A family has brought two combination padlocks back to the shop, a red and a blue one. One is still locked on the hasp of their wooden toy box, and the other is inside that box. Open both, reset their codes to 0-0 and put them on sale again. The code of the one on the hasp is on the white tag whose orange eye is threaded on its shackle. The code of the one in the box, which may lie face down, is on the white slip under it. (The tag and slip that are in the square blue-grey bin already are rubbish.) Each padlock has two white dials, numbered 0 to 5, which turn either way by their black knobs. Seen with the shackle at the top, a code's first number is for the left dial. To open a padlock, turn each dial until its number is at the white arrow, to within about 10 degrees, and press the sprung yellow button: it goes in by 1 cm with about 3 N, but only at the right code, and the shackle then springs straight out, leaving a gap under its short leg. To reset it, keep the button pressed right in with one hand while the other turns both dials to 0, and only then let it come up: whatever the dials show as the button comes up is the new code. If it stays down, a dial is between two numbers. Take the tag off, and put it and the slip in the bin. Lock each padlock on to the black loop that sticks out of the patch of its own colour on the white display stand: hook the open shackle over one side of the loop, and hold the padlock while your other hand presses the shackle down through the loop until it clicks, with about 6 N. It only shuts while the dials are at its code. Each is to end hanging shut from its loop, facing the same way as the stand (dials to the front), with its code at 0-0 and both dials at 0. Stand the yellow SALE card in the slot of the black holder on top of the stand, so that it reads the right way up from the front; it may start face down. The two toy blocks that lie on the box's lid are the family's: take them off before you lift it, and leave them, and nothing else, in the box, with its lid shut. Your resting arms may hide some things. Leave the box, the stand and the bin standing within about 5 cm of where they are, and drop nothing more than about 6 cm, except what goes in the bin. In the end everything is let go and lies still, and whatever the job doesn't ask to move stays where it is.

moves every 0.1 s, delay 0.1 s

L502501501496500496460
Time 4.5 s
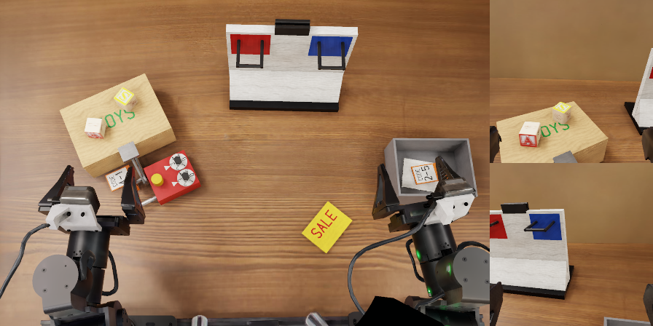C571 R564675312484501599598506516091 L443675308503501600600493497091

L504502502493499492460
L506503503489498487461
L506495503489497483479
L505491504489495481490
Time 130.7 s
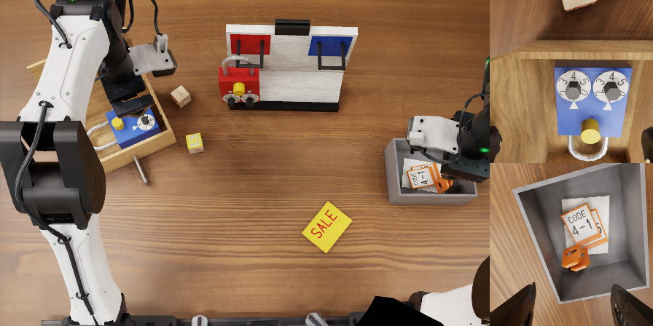C571 R587696317500600500526500596049 L445704353501600504545504411091

L503509488
L503508489
L502511490
L501514492496499500500
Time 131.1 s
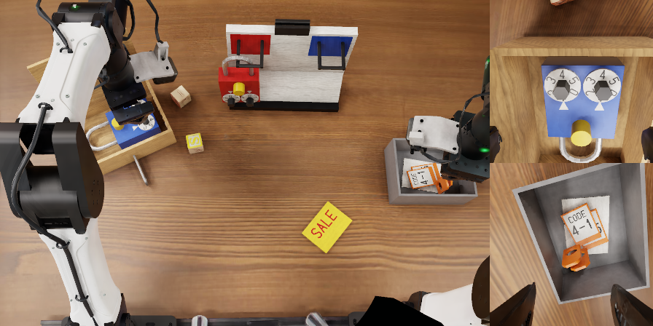C571 R587696317500600500526500596049 L445704352501600505545504411091

L501516492495499500500
L501515493496499500500
L501515493496499500500
L501515493495499500500
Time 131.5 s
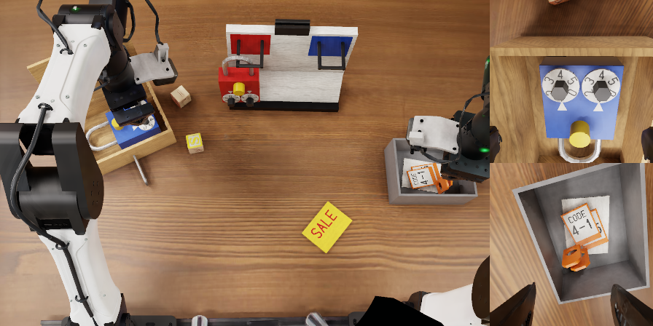C571 R587696317500600500526500596049 L445705352501600505545504411091

L501514493495499500500
L501514493496499500500
L501514493496499500500
L501511495497499500500
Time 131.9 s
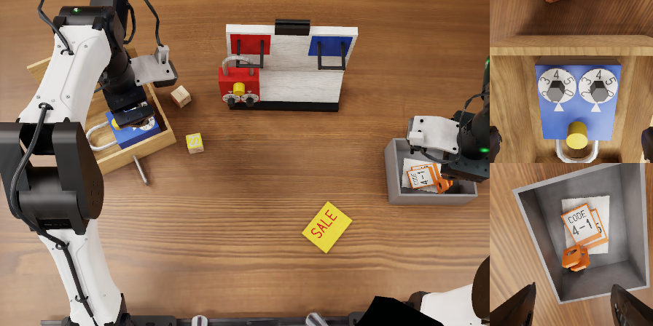C571 R587696317500600500526500596049 L445706350501600503545502411091

L501507499
L501506499
L501506499
L501504499
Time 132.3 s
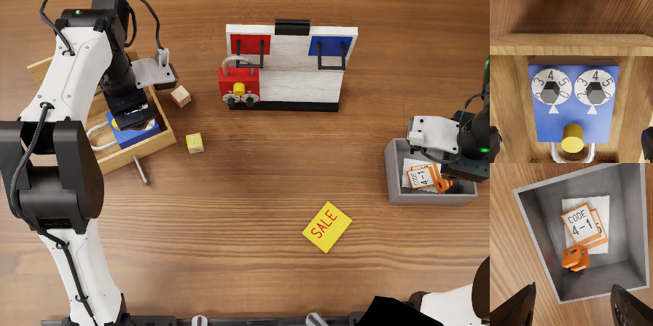C571 R587696317500600500526500596049 L445707350501600502546501411091

L501503500
hold
hold
hold
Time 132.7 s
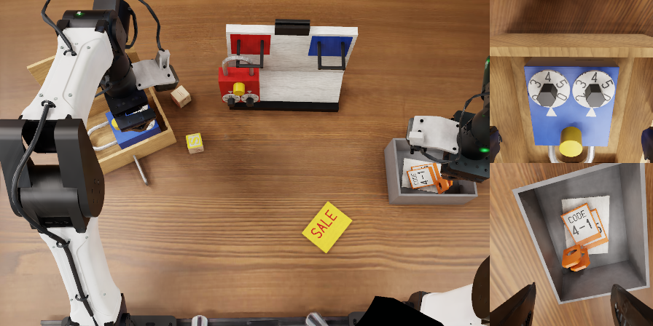C571 R587696317500600500526500596049 L445708350501600501546501411091

hold
L502507500
L504514500502500501500
L503523497500500501500
L501524494497500501500
L499518496
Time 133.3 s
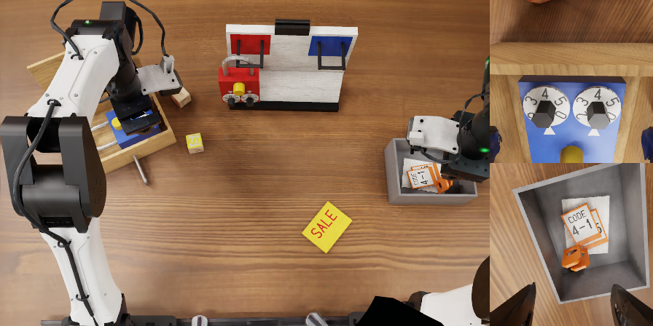C571 R587696317500600500526500596049 L446715350500600503545502411091

L499517497
L499515498
L499513497
L499515493497500500500
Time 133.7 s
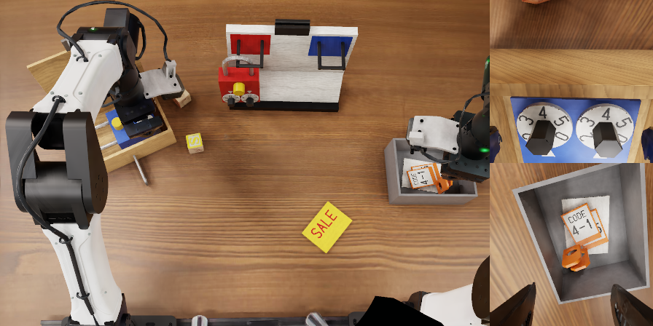C571 R587696317500600500526500596049 L446718351500600505545504411091

L499517491496500500500
L499518489495500500500
L499512489495500500500
L499507489495500500500
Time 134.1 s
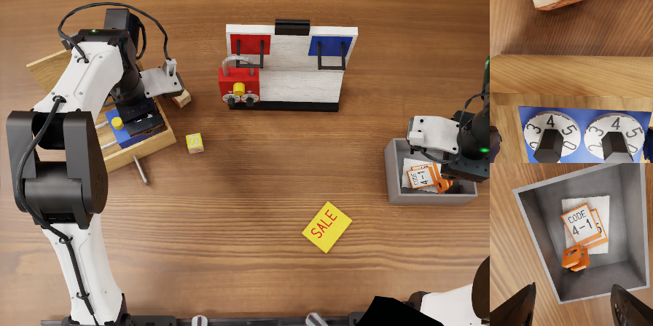C571 R587696317500600500526500596049 L446719353500600507545507411091

L499507489495500500500
L499507490496500500500
L499507490496500500500
L499507489496500500500
L499507489495500500500
L499507488495500500500
L499507490496500500500
L499507490496500500500
L499502498
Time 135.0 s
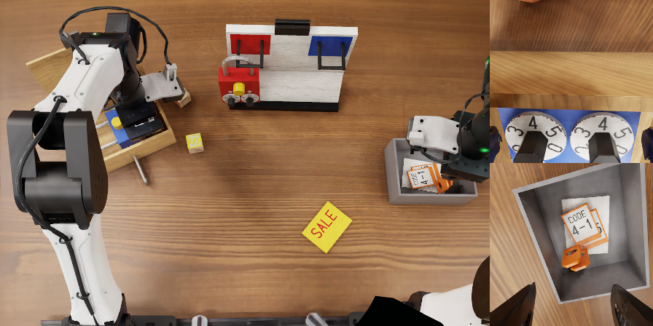C571 R587696317500600500526500596049 L446721349500600503546502411091

L500497504
L500497504
L500497504
L500498503
L500498503
L500498503
L500498503
L500498503
L501498503
L501498503501500500471
L501498502501500500471
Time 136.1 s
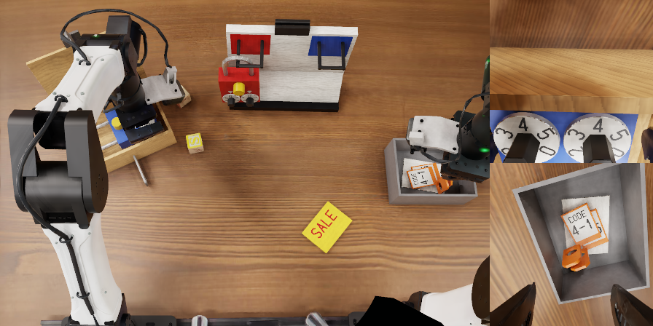C571 R587696317500600500526500596049 L446721350500600503546503411077

L500498502501500500486
L500498502501500500486
L500498502500500500486
L500482505503500500490
L500466510506500500490
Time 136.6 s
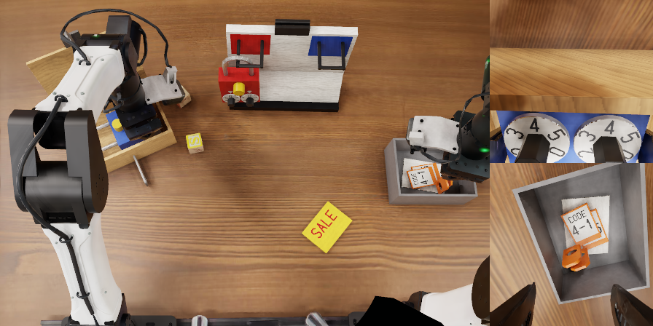C571 R587696317500600500526500596049 L446721349500600502546502411077

L500451511506500500490
L500438512508500500490
L503434510509499500490
L505432506510498500490
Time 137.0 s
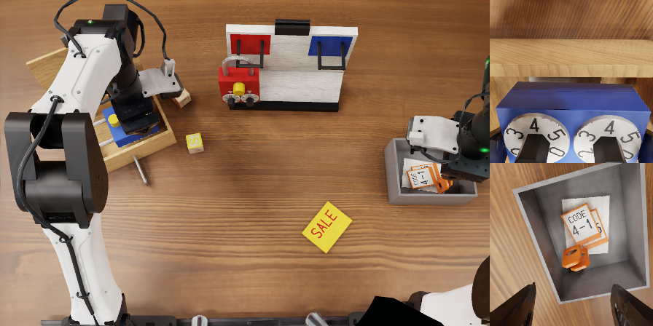C571 R587696317500600500526500596049 L446711349500600498546498411077

L516443497510494500490
L528455489509490499490
L532466482506488499490
L534479475503485499490
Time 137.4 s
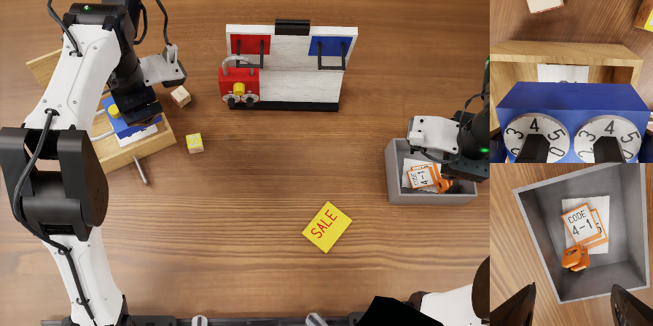C571 R587696317500600500526500596049 L453700347500600503549502413077

L533487473502483499490
L535490472503482498490
L525487482505485499490
L524489483505484498490
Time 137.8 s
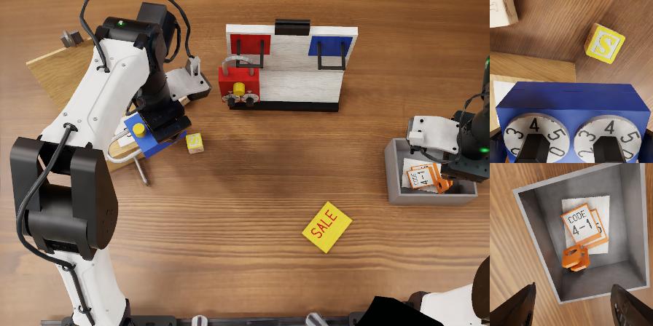C571 R587696317500600500526500596049 L464701338500600499559499420077

L526494482505483498490
L532498477504483498490
L526495482504486499490
L525497483504485498490
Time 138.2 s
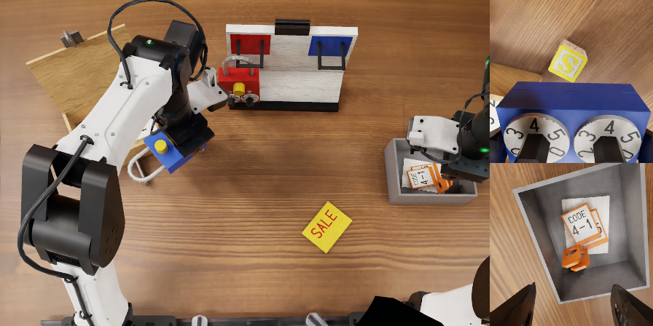C571 R587696317500600500526500596049 L473705332500600499569499427077

L525501483505484498490
L529505479504483498490
L522500483503487499490
L520504485503487499490
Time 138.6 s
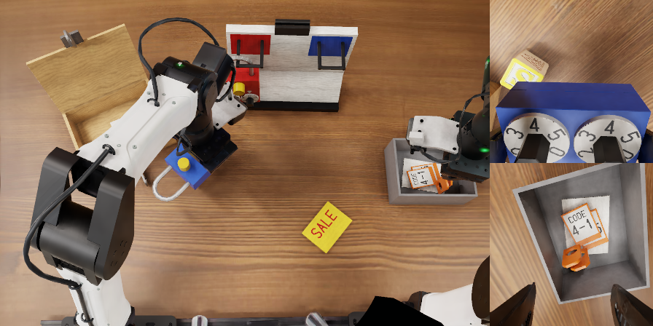C571 R587696317500600500526500596049 L481710326500600499576499435077

L519509487503487499490
L519513484502487500490
L517513484501488500490
L511508489501490500490
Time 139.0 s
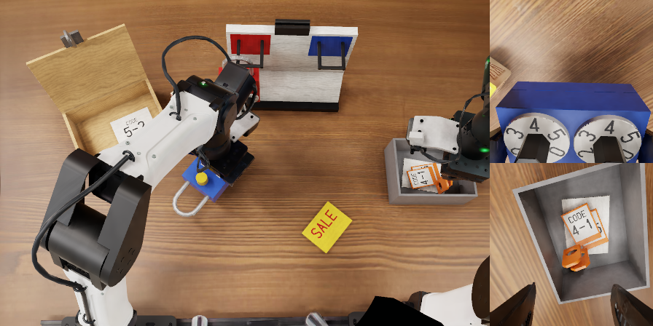C571 R587696317500600500526500596049 L488715322501600501582500443077

L506510492500492500490
L505512494500494500490
L504514493500495501490
L504513491499496501490
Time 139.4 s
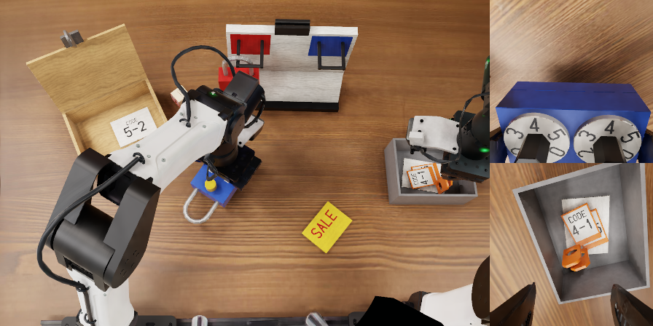C571 R587696317500600500526500596049 L490718321501600502585500448077

L503510493500497501490
L503507495
L501507495
L500508496
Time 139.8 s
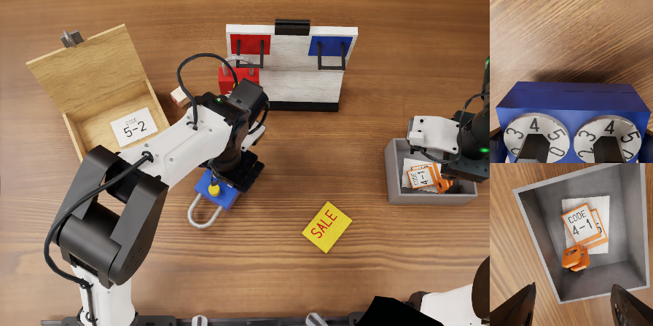C571 R587696317500600500526500596049 L491721320501600501586500449077

L500510496
L500507496
L499504495
L499502496
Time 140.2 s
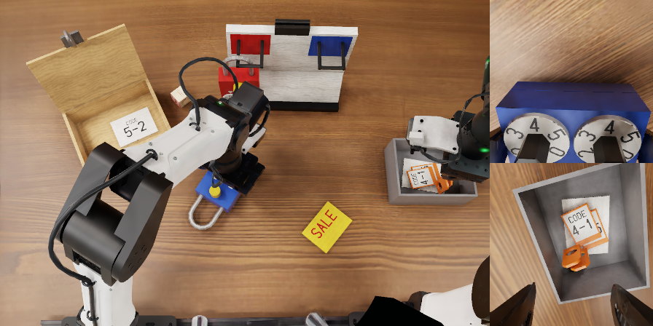C571 R587696317500600500526500596049 L491723320501600501586500449077

L499502496
L499501496
L499501496
L499501496
L499501496
L499501496
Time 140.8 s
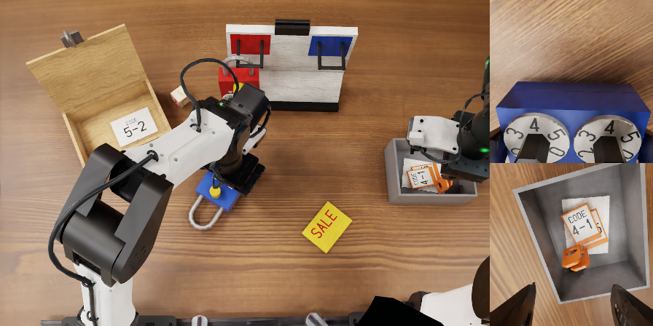C571 R587696317500600500526500596049 L491723320500600503586501449077

L499501496
L499501496
L500502496
L500502497
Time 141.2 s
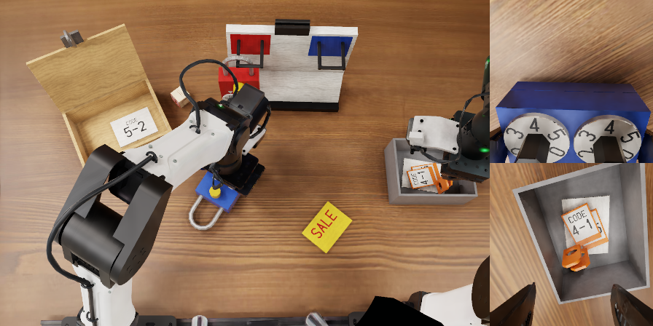C571 R587696317500600500526500596049 L491723320500600503587501450077

L500501497
L500501497
L500501498
L501501498
L501501498
L501501498
L501501498
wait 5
R491503496501499498460 L501501499499499499516
R483507492502498497460 L501501499499499499516
R471507489506498494471 L503489504502500499511
R464502491510499491490 L505475513505501498500
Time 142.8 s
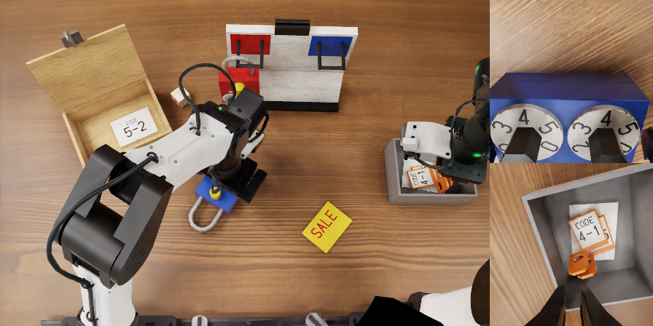C571 R582699315502600501523498597000 L491724317501600499587499451091

R464499492511500490500 L506467517507501498500
R465500493512502490500 L508458522510501496500
R466503493513503490500 L508451522511500496500
R467503492513503490500 L506450520510499497500
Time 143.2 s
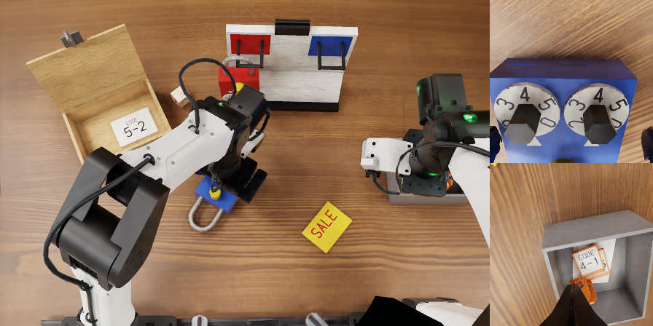C571 R567700313510598515514484598000 L490718316500600497587498451091

R467502492514504492500 L505456521510496497460
R467501494515505494500 L504462521509493497460
R470501495515506495500 L503466519509492497461
R470501495517506498500 L501472520508488498480
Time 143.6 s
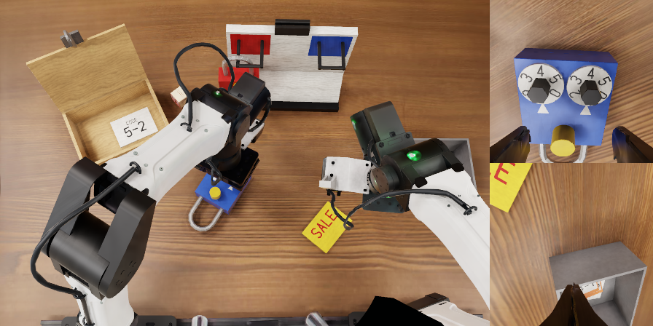C571 R553701310515595528509471595000 L491711317501600498590498456041

R468501495518506500500 L499476521508485498491
R471499496517506501500 L499480522507484498500
R470501497517506501500 L498482521507483499500
R469503497518506502500 L497483522506481499500
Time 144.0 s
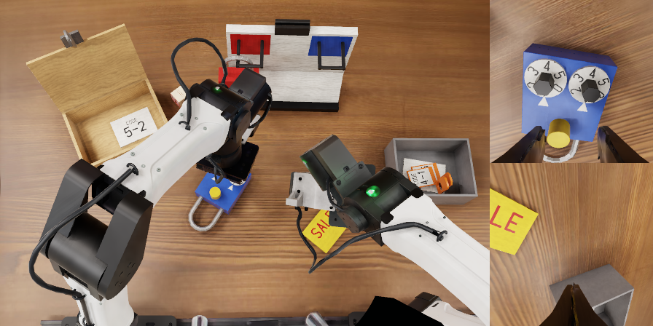C571 R541702308513589543507456589000 L491709318501600498595499469032

R472505496516505502500 L495485522506482499500
R473506496516506503500 L494485523506480499500
R470505497518505504500 L494486523506479499500
R473503498516505504500 L495486522506481499500
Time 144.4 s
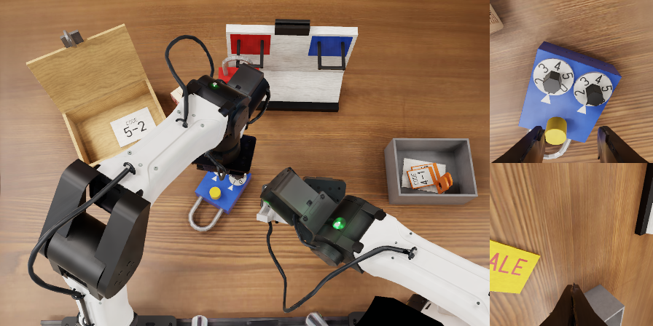C571 R527703306508582557508442581000 L491708319501600499599499487032

R473503497516504506500 L494495518505486500500
R470501498517504508500 L493504515504490501500
R475501498514503507500 L492507513503493502500
R475502498514504508500 L491507511502495502500
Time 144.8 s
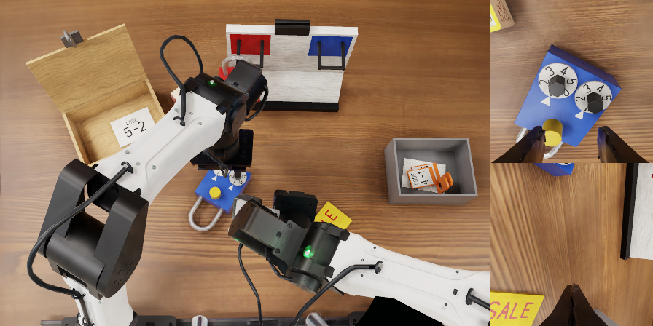C571 R515704304501573568512432573000 L491708320502600500600498498032

R471502497515503511500 L491504510502497502500
R477502497512502509500 L492500511503498502500
R477503496511502510500 L493499512503499502500
R471502496512501513500 L493499512503499502500
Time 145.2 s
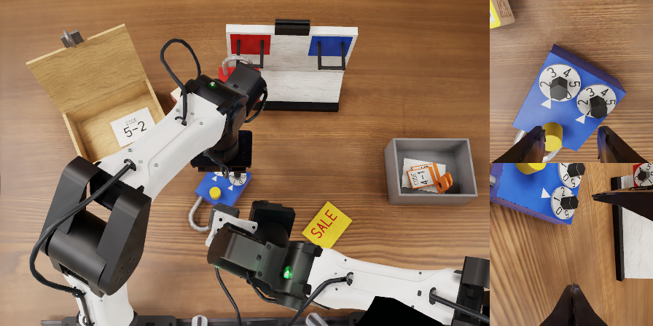C571 R504705303491564576520426564000 L490709320501600499600499499032

R478503496510501510500 L493499512503499502500
R480505496510501509500 L495498511503499501500
R474505498511501512500 L497497510503500501500
R474510502510500511500 L499497508503501501500
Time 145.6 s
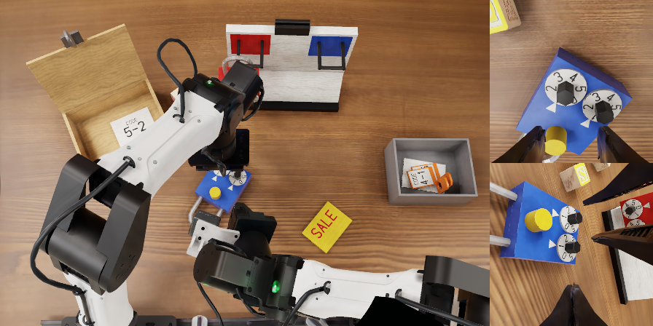C571 R492705302478553582531424557000 L489710321501600499600499501032

R482515508507501507500 L500497507
R494513508505502501500 L500497505
R498511511503502499500 L500498503
R496506514503502500500
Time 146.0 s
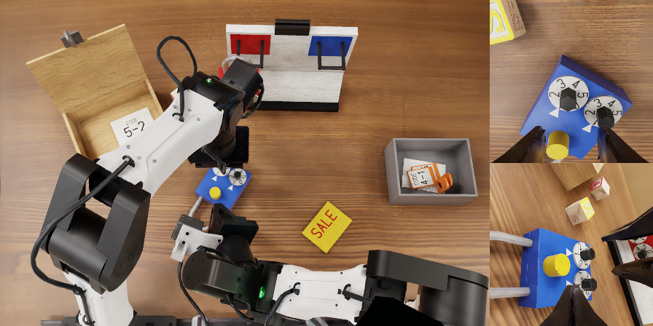C571 R485709303473547584536424554000 L488710323500600501600500501032

R496506517503502500500
R494505515
R493502513
R491500511
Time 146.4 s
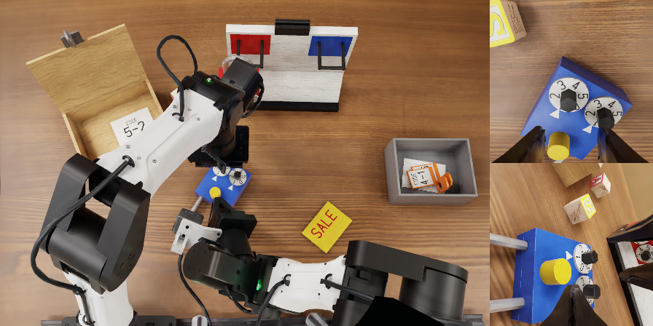C571 R486712307475547585535423553000 L489709323500600501600500500032

R491499510501501503500
R492495508501501504500
R492490506501501505500
R492487506502501506500
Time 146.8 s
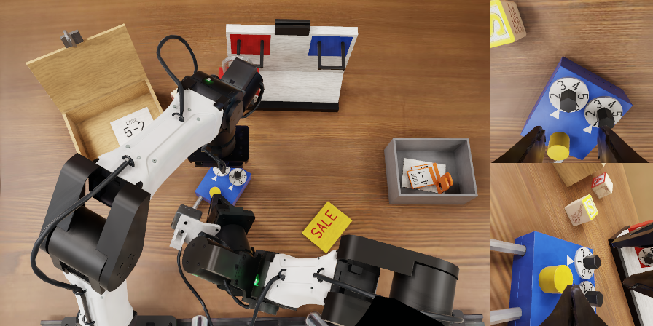C571 R485713309475547585535423553000 L488709323500600501600500500032

R492487505502501506500
R493488505502501505500
R493489505502501505500
R493489505502501505500
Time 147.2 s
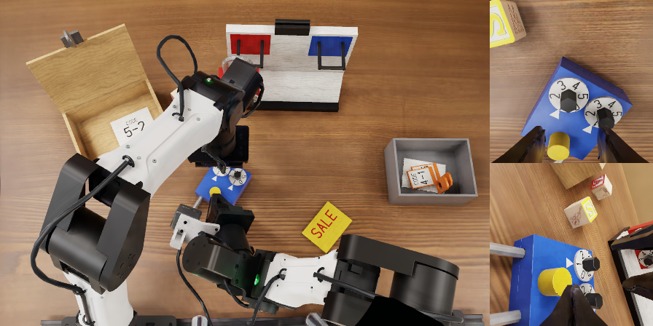C571 R485713309474546585536423553000 L488709323500600501600500500032

R494489504501501504500
R495490504501501504500
R495490504501501504500
R497492503501501503500
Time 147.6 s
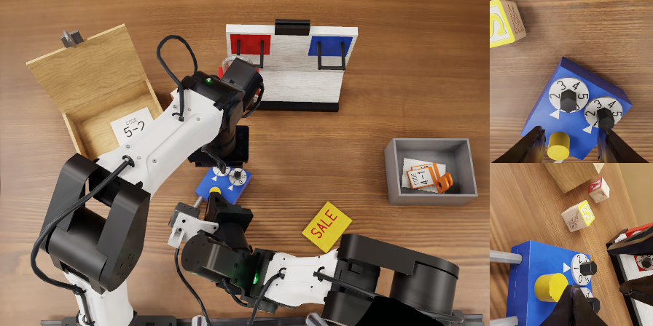C571 R484712309474546585537423552000 L488709323500600501600500500032

R497493502501501503500
R498495501
R499496500
R500497500
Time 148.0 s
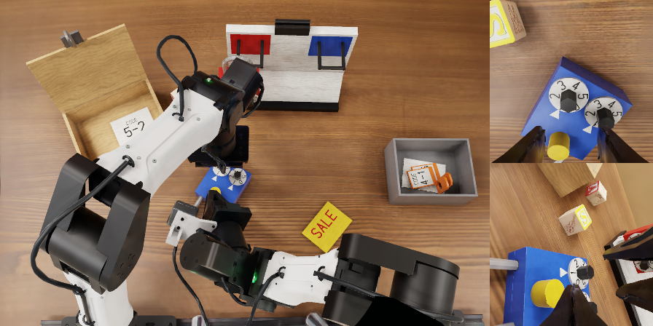C571 R483711310474545585538423552000 L489709323500600501600500500032

R500497500
hold
hold
hold
